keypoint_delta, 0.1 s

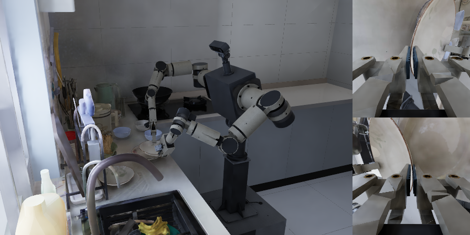R -128 741 1644, 9 71 -70, -9 71 70, 3. L -82 742 1474, -27 71 65, -27 -71 65, 4. Base. Camera 832, 0 34 94, 100 0 0

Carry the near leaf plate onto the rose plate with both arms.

R493502509500503504501496497 L493502509501503498499497504 B500500500
